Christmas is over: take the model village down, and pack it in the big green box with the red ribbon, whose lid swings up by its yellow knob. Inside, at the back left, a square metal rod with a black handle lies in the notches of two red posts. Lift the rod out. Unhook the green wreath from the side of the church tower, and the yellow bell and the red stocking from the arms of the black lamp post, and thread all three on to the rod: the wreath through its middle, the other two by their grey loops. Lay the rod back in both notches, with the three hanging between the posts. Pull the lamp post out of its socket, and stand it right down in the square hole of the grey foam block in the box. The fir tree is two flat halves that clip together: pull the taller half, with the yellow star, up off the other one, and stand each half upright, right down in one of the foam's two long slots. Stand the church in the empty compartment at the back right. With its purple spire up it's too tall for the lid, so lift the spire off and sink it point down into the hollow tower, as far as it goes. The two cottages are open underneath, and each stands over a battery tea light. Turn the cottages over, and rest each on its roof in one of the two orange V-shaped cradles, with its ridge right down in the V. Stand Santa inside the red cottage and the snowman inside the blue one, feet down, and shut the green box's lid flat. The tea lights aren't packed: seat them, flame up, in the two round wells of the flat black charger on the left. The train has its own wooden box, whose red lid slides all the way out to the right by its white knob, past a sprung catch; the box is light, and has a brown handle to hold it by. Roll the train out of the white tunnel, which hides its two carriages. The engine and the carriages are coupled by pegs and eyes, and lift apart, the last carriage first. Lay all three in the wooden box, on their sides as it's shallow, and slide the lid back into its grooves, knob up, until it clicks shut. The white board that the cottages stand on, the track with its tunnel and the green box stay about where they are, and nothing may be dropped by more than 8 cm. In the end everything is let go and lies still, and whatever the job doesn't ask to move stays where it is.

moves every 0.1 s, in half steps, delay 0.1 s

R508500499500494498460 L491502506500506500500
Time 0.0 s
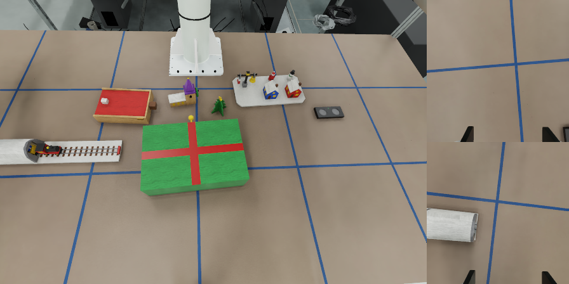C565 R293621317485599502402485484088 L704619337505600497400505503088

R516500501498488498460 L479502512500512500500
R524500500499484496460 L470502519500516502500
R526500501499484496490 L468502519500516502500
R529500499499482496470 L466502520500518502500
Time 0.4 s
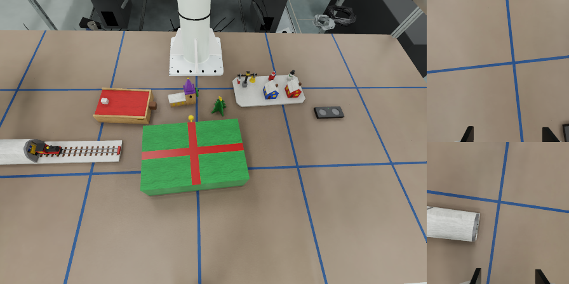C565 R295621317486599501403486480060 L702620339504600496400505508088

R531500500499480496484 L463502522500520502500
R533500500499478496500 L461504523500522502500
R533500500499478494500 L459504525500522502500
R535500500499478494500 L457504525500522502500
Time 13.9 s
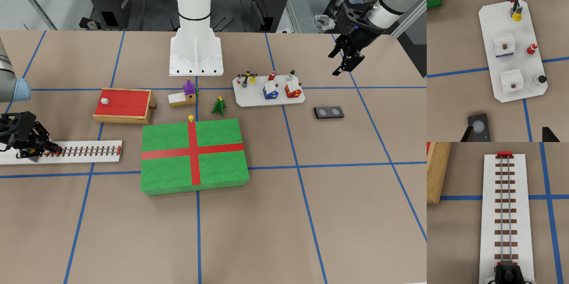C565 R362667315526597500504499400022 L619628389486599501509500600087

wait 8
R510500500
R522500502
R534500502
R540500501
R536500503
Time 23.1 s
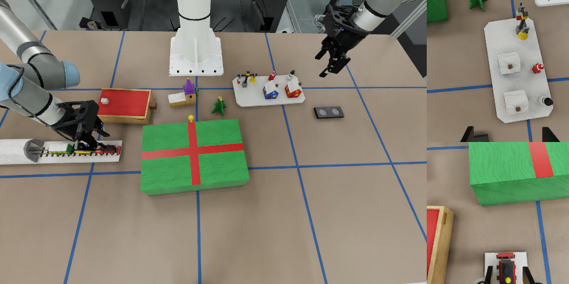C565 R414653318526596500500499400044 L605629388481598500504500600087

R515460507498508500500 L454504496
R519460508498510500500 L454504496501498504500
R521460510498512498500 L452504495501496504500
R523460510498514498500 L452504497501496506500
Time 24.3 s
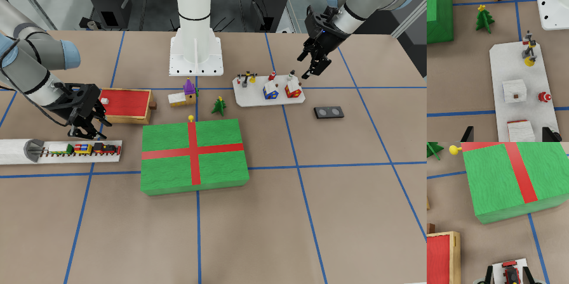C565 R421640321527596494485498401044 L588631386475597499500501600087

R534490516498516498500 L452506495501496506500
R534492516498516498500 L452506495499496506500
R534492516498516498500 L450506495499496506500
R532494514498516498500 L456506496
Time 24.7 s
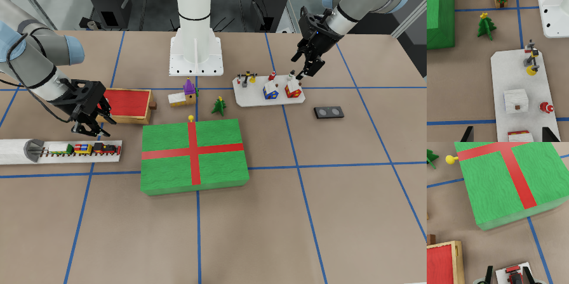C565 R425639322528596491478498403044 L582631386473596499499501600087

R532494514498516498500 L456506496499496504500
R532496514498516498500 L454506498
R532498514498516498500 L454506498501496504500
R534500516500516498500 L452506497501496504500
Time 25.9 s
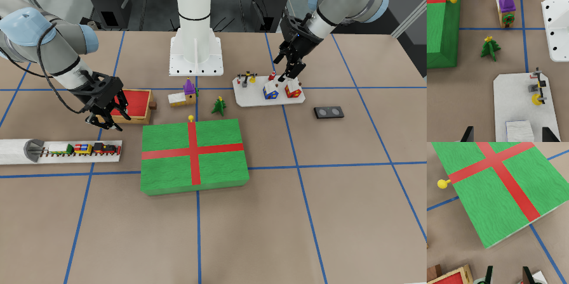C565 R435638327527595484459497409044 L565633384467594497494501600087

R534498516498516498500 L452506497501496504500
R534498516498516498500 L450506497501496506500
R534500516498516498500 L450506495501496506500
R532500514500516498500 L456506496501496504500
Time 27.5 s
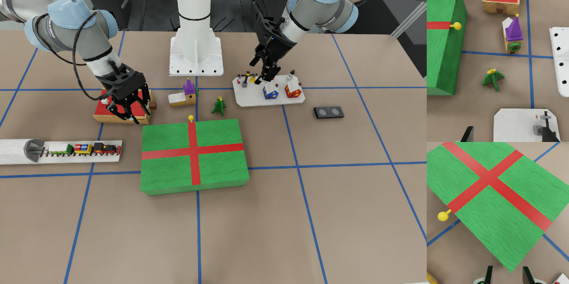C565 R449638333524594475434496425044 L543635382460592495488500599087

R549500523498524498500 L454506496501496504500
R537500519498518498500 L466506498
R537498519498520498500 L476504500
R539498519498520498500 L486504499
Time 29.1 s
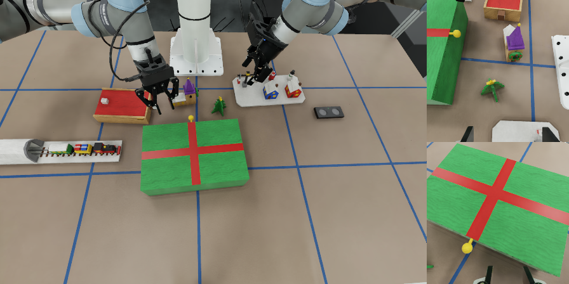C565 R468638341516592464412497453044 L537636382459591495486499599087

R541502520498522498500
R545502520498524498500
R545502522498524498500
R535502519498518498500
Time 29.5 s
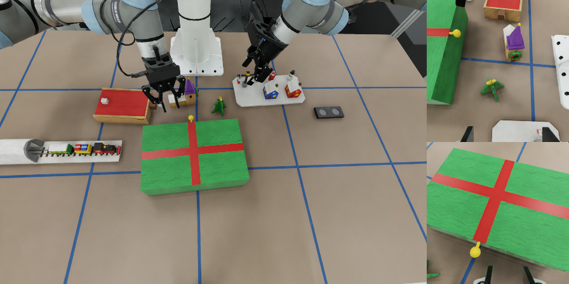C565 R473638343514592462408498462044 L537636382459591495486499599087

R533502518498518498500
R532502516498518498500
R534502516498518498500
R532500516498516498500
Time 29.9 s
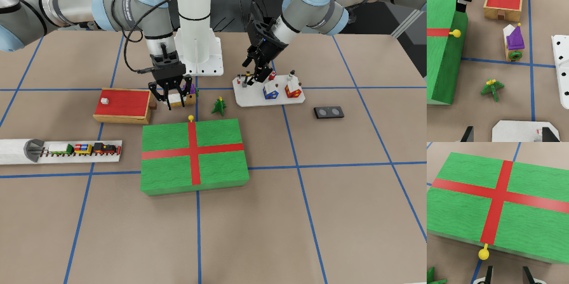C565 R476638345512591461405499469044 L537636382459591495486500599087

R532500516500516498500
R528500515500514500500
R526502513500514500500
R524502513500512500500
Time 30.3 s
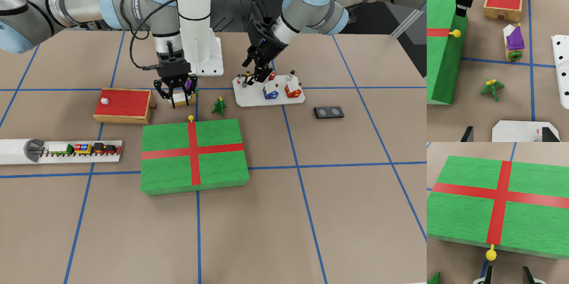C565 R480638347509591460403499475044 L537636382459591495486500599087

R522502512498510500500
R517502509498508500500
R515502509498508500500
R515502509500506498500
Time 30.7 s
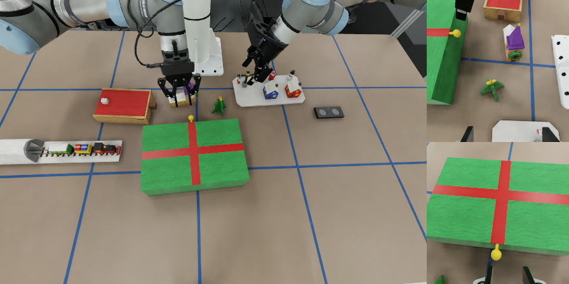C565 R482638348508591459402499479044 L537636382459591495486500599087

R515502509500506498500
R515502509500506498500
R513502508500506500500
R513500508
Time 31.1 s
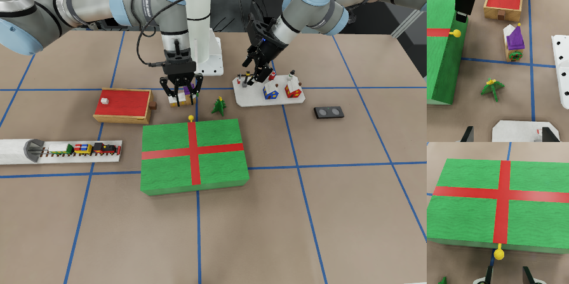C565 R483638348507591459402500482044 L537636382459591495486500599087

R511500508500506500500
R511500506
R511502506
R511502506500504500500
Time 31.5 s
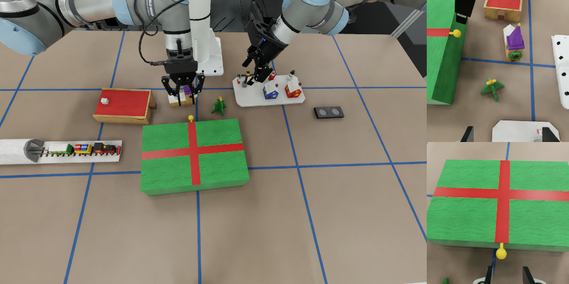C565 R484638349507591458401500484044 L537636382459591495486500599087

R511502506
R511502506500504500500
R509502506500504500500
R509502508500506500500
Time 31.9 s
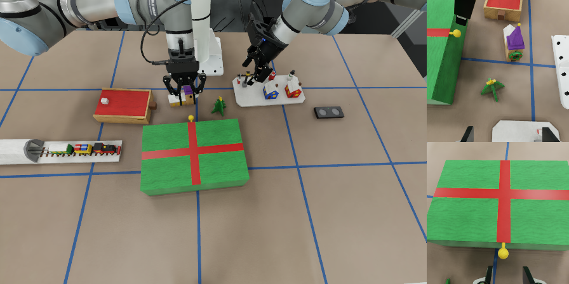C565 R485638349506591458401500486044 L537636382459591495486500599087

R509502508
R509500508
R509500506
R507500505
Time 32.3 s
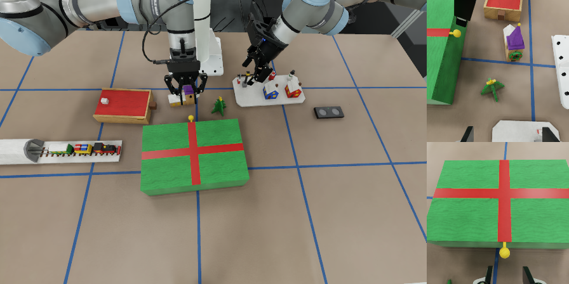C565 R486638350505591458401500488044 L537636382459591495486500599087

R506502503
R504502503
R504502503
R504502503
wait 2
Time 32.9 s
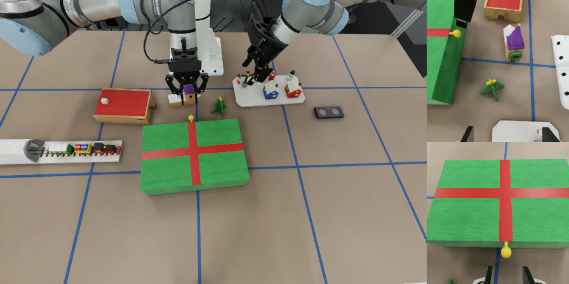C565 R487638350505591458401500488044 L537636382459591495486500599087

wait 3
R499508492
R499516484
R500524476
R500526469
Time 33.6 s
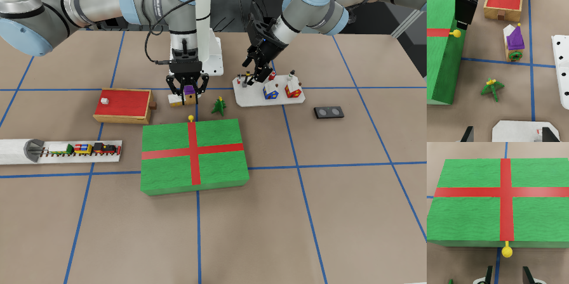C565 R487639349505591458401500488044 L537636382459591495486500599087

R499526471
R499526473
R498526477
R498526479
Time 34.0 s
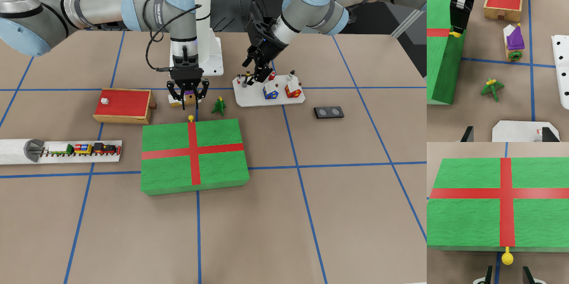C565 R487642346505591458401500488044 L537636382459591495486500599087

R497526481
R497524483
R497522485
R498520487
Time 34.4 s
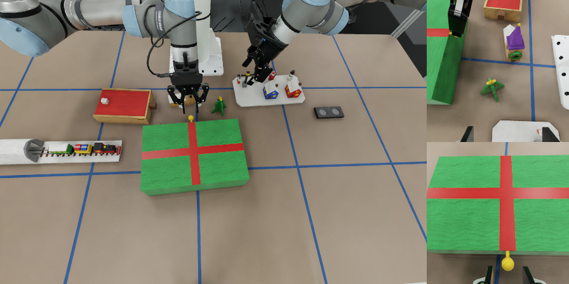C565 R487645345505591458401500488044 L537636382459591495486500599087

R498518489
R498516489
R498514489
R498514489
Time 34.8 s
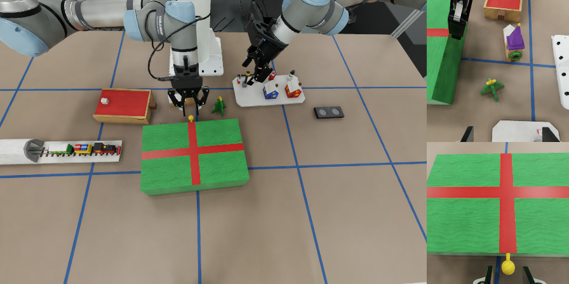C565 R488647344505591458401500488044 L537636382459591495486500599087

R498512491
R498512491
R498510491
R498510491
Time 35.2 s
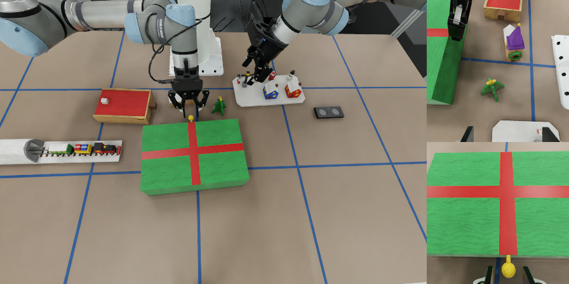C565 R488649343505591458401500488044 L537636382459591495486500599087

R498508491
R497508493
R497508493
R497508493
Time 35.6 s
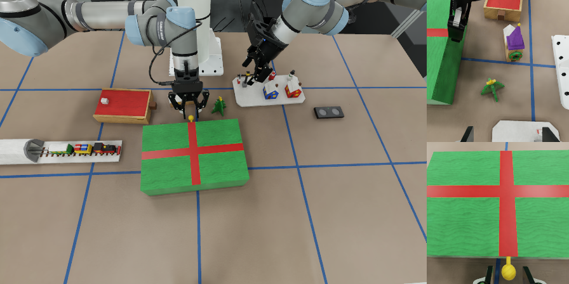C565 R488650342505591458401500488044 L537636382459591495486500599087

R497508493
R497508493
R497508493
R497508493
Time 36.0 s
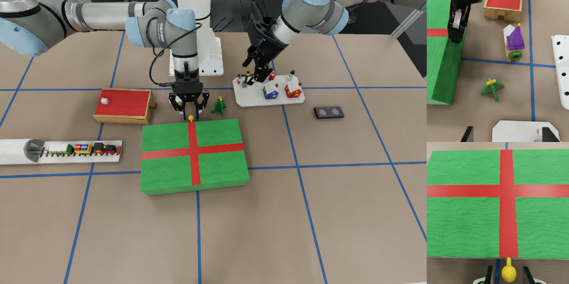C565 R488651342505591458401500488044 L537636382459591495486500599087

R497508493
R497506493
R497504493
R497502495498502500460
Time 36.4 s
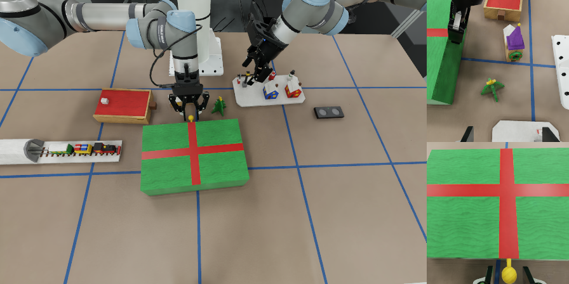C565 R488652342505591458401500488044 L537636382459591495486500599087

R497500495498502500460
R496500497498502500460
hold
R498500500500500500470
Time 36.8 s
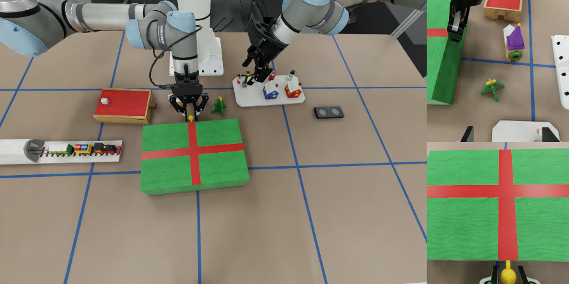C565 R487652341505590457401500488021 L537636382459591495486500599087

R500500500500500500479
R500500500500500500479
R500500500500500500479
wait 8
R500472500
R500444498
R501402492
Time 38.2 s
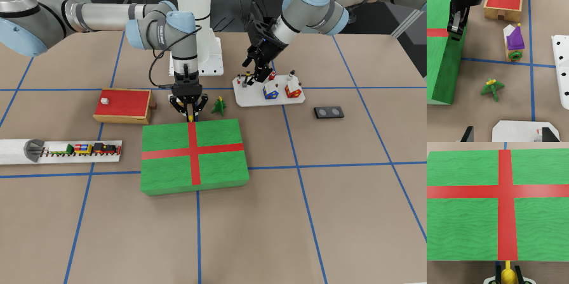C565 R487651341505590457401500489021 L537636382459591495486500599087

R503368486
R505346472
R507334461
R509332443
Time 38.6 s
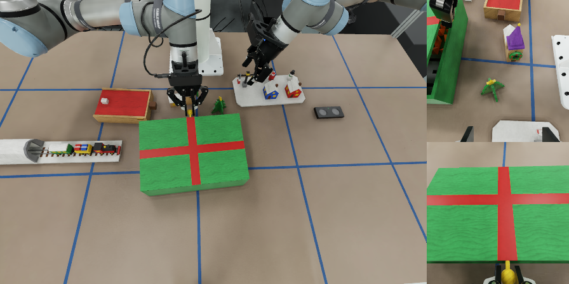C565 R487636339505590458401500489021 L537636382459591495486500599087

R511334431
R509372443
R511378431
R511382421
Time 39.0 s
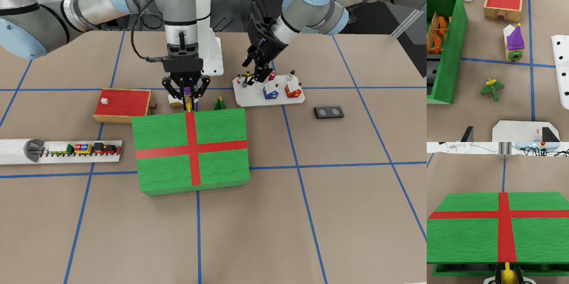C565 R488618331505590457401500489021 L537636382459591495486500599087

R514380403
R515380387
R518386371
R517392361
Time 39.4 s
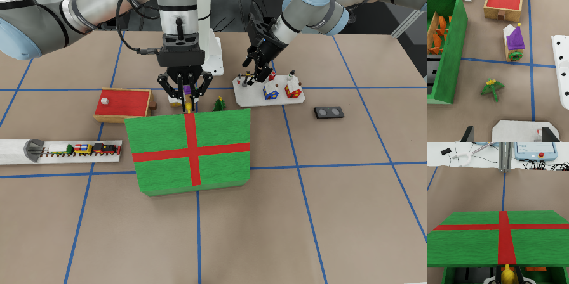C565 R490604320505590457401500489021 L537636382459591495486500599087

R514416381
R512438403
R508456424
R507466438
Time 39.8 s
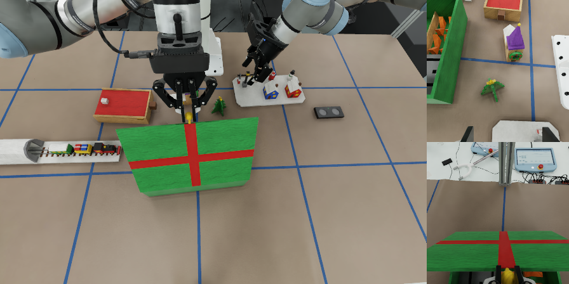C565 R492595306505590458401500489021 L537636382459591495486500599087

R506472444
R507476448
R507478450
R505482460
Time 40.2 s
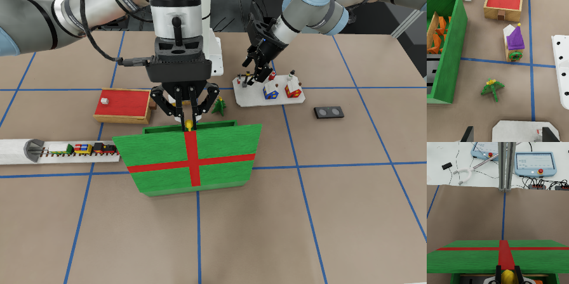C565 R492593299505590458401500489021 L537636382459591495486500599087

R505484462
R505486460
R506486456
R504486454
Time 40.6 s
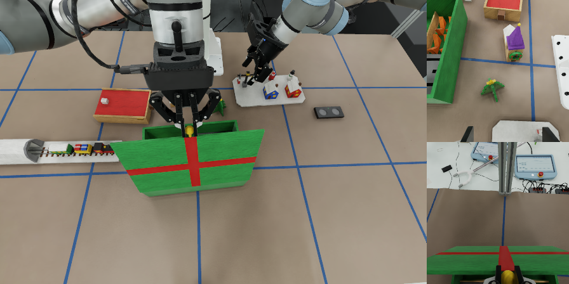C565 R493591295505590457401500489021 L537636382459591495486500599087

R505488452
R505488452
R505488450
R503490460
